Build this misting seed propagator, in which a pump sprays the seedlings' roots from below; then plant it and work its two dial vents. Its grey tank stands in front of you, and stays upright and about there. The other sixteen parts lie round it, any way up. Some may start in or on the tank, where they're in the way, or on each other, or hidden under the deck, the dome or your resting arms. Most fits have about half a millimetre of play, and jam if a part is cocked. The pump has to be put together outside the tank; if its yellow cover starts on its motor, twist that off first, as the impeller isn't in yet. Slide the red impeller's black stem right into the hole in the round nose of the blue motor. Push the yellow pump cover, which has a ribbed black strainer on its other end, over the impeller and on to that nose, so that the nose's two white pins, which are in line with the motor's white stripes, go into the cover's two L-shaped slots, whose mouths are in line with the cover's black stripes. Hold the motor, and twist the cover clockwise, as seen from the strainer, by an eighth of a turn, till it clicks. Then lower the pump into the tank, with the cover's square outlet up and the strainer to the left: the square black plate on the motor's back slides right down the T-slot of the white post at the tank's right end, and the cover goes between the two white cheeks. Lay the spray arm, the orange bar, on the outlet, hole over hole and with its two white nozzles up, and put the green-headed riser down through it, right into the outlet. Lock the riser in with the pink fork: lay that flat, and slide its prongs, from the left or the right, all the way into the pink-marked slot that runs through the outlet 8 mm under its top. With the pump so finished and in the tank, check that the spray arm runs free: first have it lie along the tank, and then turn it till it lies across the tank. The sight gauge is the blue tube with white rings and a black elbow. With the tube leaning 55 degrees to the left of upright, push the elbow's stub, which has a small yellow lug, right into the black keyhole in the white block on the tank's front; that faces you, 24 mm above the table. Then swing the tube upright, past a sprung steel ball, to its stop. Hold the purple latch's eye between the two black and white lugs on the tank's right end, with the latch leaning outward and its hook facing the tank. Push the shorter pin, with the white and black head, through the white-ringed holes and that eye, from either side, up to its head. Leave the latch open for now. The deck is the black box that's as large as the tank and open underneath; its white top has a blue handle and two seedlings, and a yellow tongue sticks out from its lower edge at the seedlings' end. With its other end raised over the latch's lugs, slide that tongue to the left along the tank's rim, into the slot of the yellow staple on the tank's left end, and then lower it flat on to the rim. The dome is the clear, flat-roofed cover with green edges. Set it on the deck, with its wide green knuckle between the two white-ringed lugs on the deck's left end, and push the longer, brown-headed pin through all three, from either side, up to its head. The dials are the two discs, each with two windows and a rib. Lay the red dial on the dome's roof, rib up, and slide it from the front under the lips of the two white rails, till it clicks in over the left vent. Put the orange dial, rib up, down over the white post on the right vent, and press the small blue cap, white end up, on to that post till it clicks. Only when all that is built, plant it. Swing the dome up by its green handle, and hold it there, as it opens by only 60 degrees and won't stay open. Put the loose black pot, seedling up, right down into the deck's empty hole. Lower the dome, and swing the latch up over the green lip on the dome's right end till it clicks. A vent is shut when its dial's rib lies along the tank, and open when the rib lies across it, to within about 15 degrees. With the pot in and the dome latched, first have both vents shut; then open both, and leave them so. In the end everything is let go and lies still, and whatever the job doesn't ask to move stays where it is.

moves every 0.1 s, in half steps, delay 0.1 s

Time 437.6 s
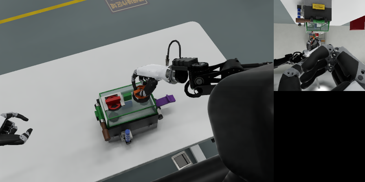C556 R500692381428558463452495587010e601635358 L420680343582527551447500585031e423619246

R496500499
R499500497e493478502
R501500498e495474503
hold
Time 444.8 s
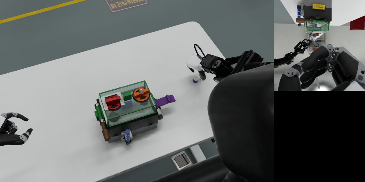C556 R564730428491599495444499583041e599637358 L420680343582527551447500585031e423619246

hold
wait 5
R500514500
R500524500500504500500
R501526496
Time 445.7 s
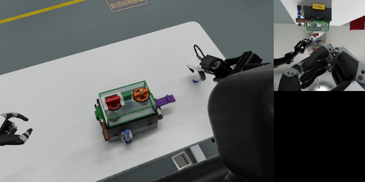C556 R564731428491600495444499583042e598638358 L420680343582527551447500585031e423619246

R499520497
R498516499500502500500
R498514499498504499500
R498514499
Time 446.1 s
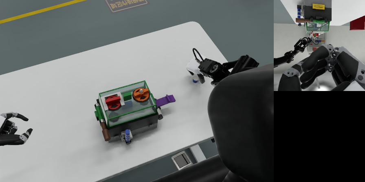C556 R564735428492600495446499584042e596642358 L420680343582527551447500585031e423619246

R499514497
R499512496500502500460
R499508497499502502460
R498504499499500502481
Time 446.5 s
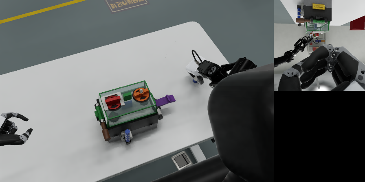C556 R564737428492600496447499585021e595643358 L420680343582527551447500585031e423619246

R499502497500500500483
R499502496498500499483
R497502495498500499483
R499502497
